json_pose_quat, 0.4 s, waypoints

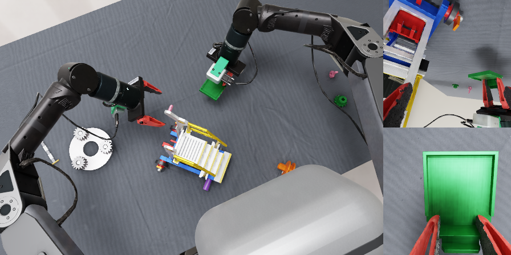R 500 -167 93, -20 36 -91, 86 51 1, 35. L 468 46 180, -31 -56 -77, 93 -33 -13, 87. Camera 217 68 923, 21 -10 -97, -44 -90 0
{"right": {"position": [0.500, -0.167, 0.093], "rotation": [0.176, -0.483, -0.851, -0.109], "gripper": 0.035}, "left": {"position": [0.468, 0.046, 0.180], "rotation": [0.142, 0.756, 0.560, -0.308], "gripper": 0.087}}

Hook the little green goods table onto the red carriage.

{"right": {"position": [0.495, -0.148, 0.105], "rotation": [0.213, -0.534, -0.806, -0.143], "gripper": 0.000}, "left": {"position": [0.488, 0.028, 0.195], "rotation": [0.158, 0.715, 0.614, -0.294], "gripper": 0.086}}
